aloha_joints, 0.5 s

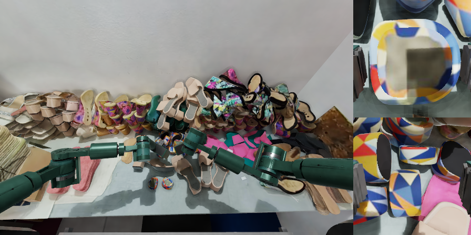R joints -61 99 44 -68 -22 85 42, 490 -89 103, 60 -15 -79, 24 -90 35, 64. L joints 42 87 -8 -63 -34 62 -52, 462 91 30, 29 -17 -94, -52 -85 0, 65. Torso joints 19. Base. Camera 60 -1 836, 64 0 -77, 0 -100 0
[0.740, 1.513, -0.147, -1.105, -0.590, 1.087, -0.901, 0.81, -1.070, 1.736, 0.762, -1.191, -0.386, 1.479, 0.726, 0.80, 0.019, 0.000, 0.000, 0.000]

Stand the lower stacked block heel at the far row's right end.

[0.740, 1.514, -0.147, -1.104, -0.590, 1.087, -0.901, 0.67, -1.070, 1.736, 0.762, -1.191, -0.386, 1.479, 0.726, 0.79, 0.019, 0.000, 0.000, 0.000]
